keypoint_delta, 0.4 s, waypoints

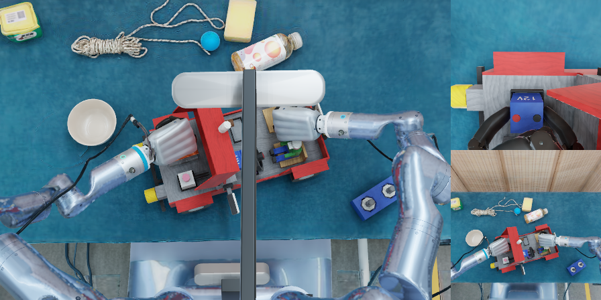R 159 1272 401, 16 96 21, -96 20 -18, 6, tips -26 101 103, -49 107 128, -53 87 95, -55 85 65, -70 83 53. L -118 1240 345, -5 98 17, 96 0 29, 31, tips 22 99 117, 44 120 138, 38 76 82, 48 75 63, 62 70 51. Camera 1346, 0 97 25, 100 0 0

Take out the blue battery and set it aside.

R500500500495501499506499501t500500500i500500500 L479460491472500489532500507
